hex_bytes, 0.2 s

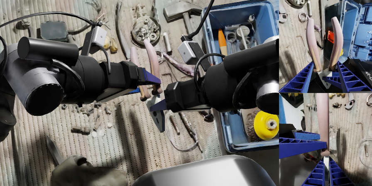R 33 910 150, -71 70 -2, 69 71 15, 12. L 16 904 196, 69 71 15, 69 -71 16, 56. Camera 1081, 0 98 20, 100 0 0

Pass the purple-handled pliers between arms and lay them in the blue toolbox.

800800800800800800FFF802807800800800800506
